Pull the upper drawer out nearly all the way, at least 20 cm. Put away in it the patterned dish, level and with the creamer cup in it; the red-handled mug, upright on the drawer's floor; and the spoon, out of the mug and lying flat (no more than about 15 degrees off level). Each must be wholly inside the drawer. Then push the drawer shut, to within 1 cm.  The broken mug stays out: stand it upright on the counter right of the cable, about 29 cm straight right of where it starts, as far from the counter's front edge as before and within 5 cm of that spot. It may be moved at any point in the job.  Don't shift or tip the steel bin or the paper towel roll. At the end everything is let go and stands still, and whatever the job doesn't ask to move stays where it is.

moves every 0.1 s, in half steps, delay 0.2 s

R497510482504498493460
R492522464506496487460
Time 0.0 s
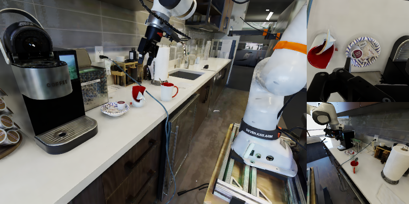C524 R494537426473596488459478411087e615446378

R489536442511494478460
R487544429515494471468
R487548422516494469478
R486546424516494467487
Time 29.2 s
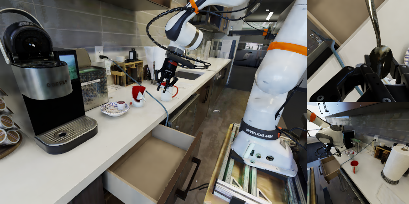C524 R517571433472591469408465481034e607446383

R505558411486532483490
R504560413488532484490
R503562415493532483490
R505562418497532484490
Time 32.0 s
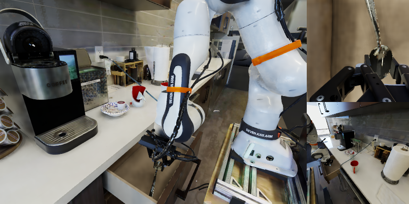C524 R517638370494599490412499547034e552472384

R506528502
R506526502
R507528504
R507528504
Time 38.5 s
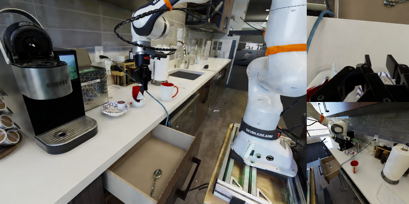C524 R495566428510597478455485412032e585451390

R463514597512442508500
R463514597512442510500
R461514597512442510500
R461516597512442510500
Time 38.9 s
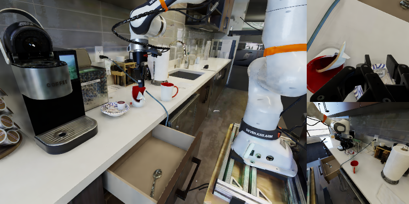C524 R491564437509598483481485403032e582453391

R461518599512442510500
R459522596512442510500
R459524596512442508500
R459530592510442507500
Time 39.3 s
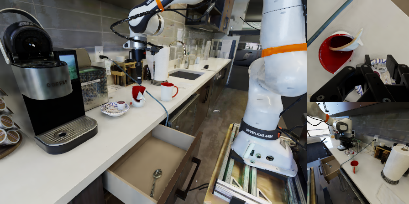C524 R488562446506599486509486401032e579455393

R457534589511444505500
R465536573510458503500
R466538567508462502500
R468536561508464502500
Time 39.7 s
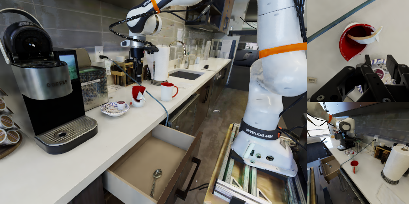C524 R485562455504599489534489407032e575457396

R471536560508464502500
R474534555506470502500
R477534554506472502500
R478534550506474500500
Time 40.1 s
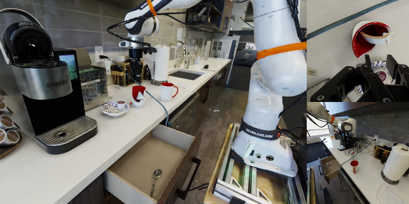C524 R482563460504600491548490413032e572459397

R479534548506476500500
R479534548506476500500
R482534545504480499500
R486532539504484499500
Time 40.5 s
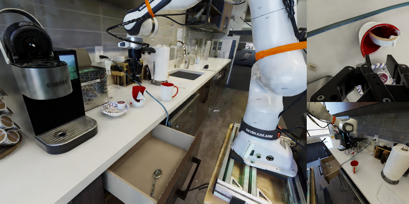C524 R480564463504600492557491419032e570461399

R487532534504490499500
R489530530504492499500
R489528528504494499500
R491528529504494499500
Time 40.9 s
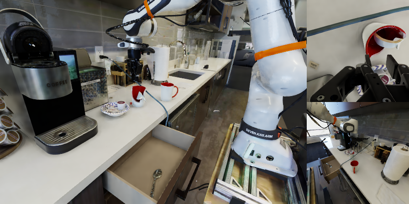C524 R480564464504600493561492421032e569462400

R492526527505496497500
R493522523
R491512514
R492504506
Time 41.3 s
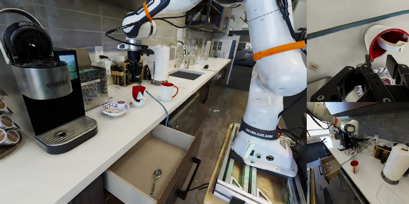C524 R479567467505600493563492423032e567463401

R496496501
R501494498
R503494499
R505496497
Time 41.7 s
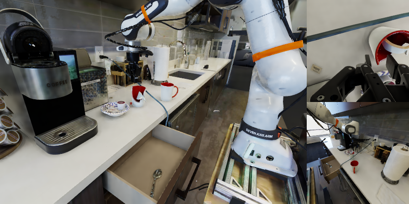C524 R478568468505600495563493423032e566465402

R506496495
R506496495
R506496495
R506498495
R506498495
R508500496
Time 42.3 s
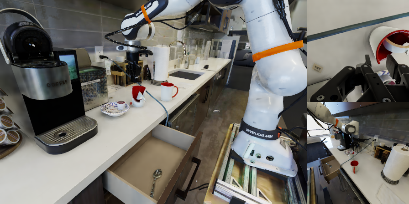C524 R478568468505600495564493423032e566464402

R506502495
R505502497
hold
hold
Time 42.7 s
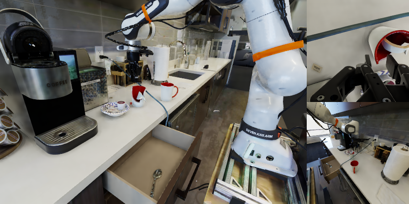C524 R478568468505600495563493423032e566464402

hold
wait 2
R497512501
R498526499500498500500
R500538500
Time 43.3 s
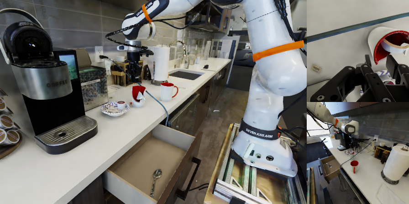C524 R479568468505600495563493423032e566464402

R498548499
R496550501
R494550500500496500500
R494546500
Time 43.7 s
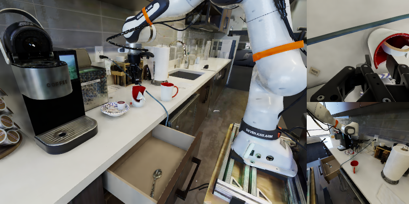C524 R480572468505600495563493423032e566464402

R494544498
R494532500
R492522500
R491514501497496501467
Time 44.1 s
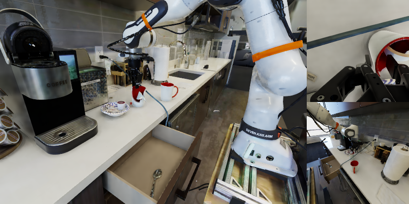C524 R480577467505600496563493423032e565465402

R489510501497496501467
R489508501497496501470
R489508501497496501479
R491508503497496501489
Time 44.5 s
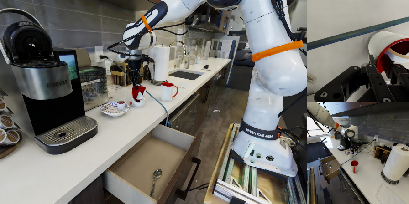C524 R480578467505600496563493423016e565465402

R492508504497498501492
R492508504497498501492
R492508504497500501492
R495508503
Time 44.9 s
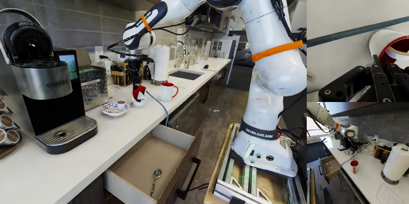C524 R480578467505600496564494424007e565465402

R497508503
R497508501
R497508501
R500494500
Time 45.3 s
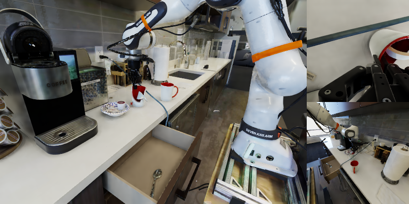C524 R479578467504600495565494424007e564466403

R500480500
R501460498
R501440498
R503400497
R506366495
R510340495
R516326495
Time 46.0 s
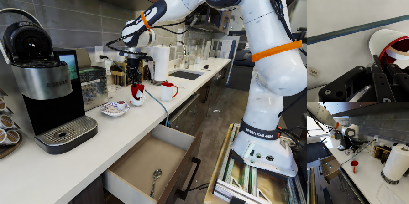C524 R478574468503600495565494424007e565465402

R521348494
R523376495
R524420497502504494492
R524452497502504492492
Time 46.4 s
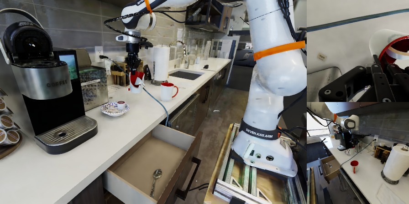C524 R476554468502600494566494425007e569462401

R524470497502504492492
R522474496502504492492
R520474496502504494492
R520474498502504494492
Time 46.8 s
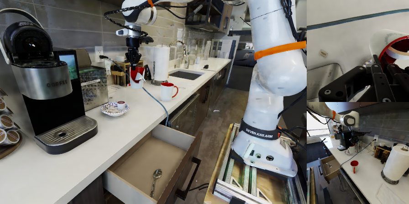C524 R477549468502600494566494425007e570461401

R516474497501504496492
R512478495
R508484496
R503494497
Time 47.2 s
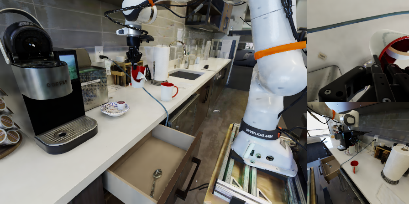C524 R478548468504600495565493424007e571461400

hold
R501506498
R501508498
R501508498
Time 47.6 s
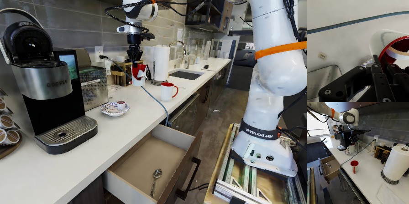C524 R479545468504600495564493424007e572460400

R501506498
R498504499
hold
hold
R497500503
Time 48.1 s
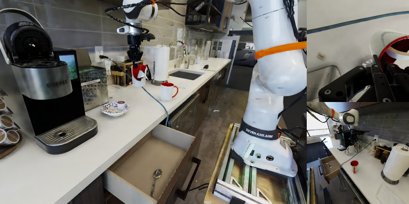C524 R479546467505600494564493424007e572460400

R497500503
R497500503
R497500503
R497500503
R497500503
R497500503
R510500522500504500492
R521502540500506500492
R535502561500510500492
R545502577500512500492
R547502584500514500492
R547502586497512501492
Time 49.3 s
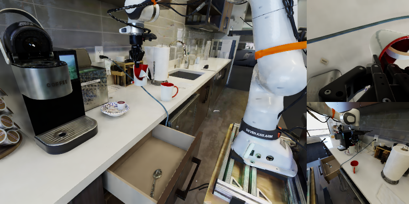C524 R483546472505600495562493422007e573460401

R542502586497512501492
R539502583497512501492
R535502582497512503492
R534500580495510503492
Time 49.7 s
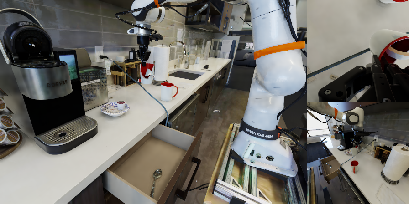C524 R492546485505600496555494417007e574460404

R534500580495510503492
R536500580493510502492
R538502579493512502492
R539502577493512502492
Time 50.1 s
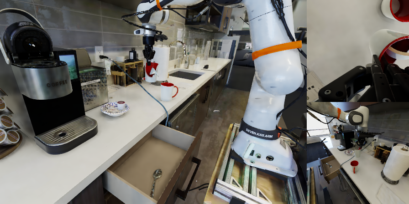C524 R499546498504600497549495413007e574462408

R539506575493512502492
R540510573491512501492
R540518573491512501492
R540522573492514500492
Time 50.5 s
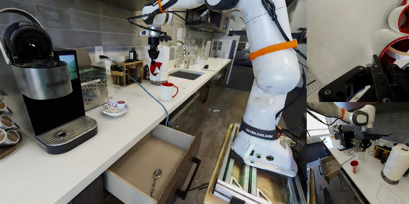C524 R507547510503600497541496409007e573465414

R538532573494514500492
R535538570493514502492
R530550560493512502492
R524560551493510502492
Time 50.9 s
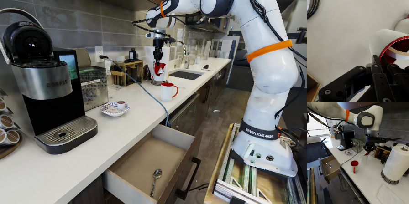C524 R515550521503600496534496406007e572470420

R515570538493506502492
R505578531495504503492
R497580522
R493576515498502506492
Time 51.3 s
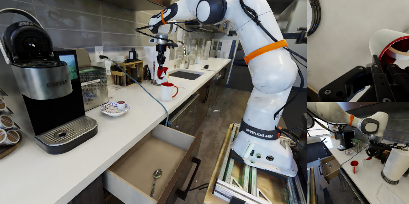C524 R520559528504600494528493404007e571475425

R493560508498500506492
R494550505498500506492
R497540501496500505492
R496534499496500507492
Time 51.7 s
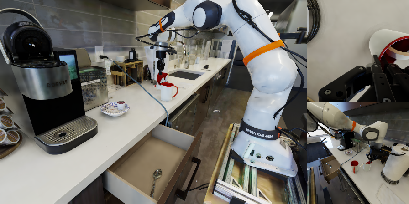C524 R521570530505600495526494404007e569479428

R494530498496500507492
R494528498496500507492
R494526498496498507492
R495526496498498508492
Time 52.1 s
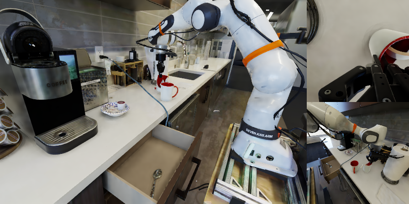C524 R521574531505600495525493404007e569480428

R495526496498498508492
R495526496496498507492
R495520494496498507492
R495514496496498507492
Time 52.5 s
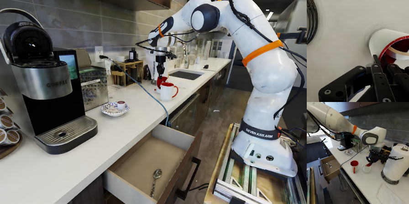C524 R521577531505600495525494403007e568481429

R495510496496498507492
R495510496496498507492
R495510496496498507492
R495510496496498507492
R497510497496500505492
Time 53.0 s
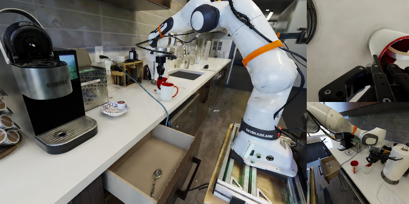C524 R521578531504600495526494404007e568481429

R497508497
R495508496
R495508496
R495508496
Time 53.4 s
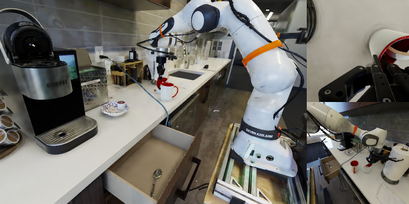C524 R521578531502600493526493404007e569481430

R495508496
R497508497
R497508497
R499508497
R499508497
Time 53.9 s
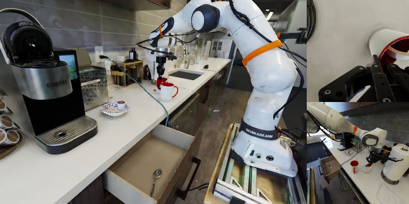C524 R520578531502600493526493404007e569481430

R499508497500500500518
R499508497500500500518
R499508497500500500518
R504502501501500498509
R507496504
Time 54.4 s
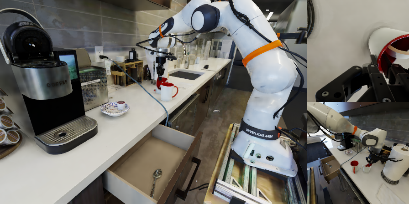C524 R520579530501600493526493404020e569481430

R506492506
R506490506
R505490504
R503492503
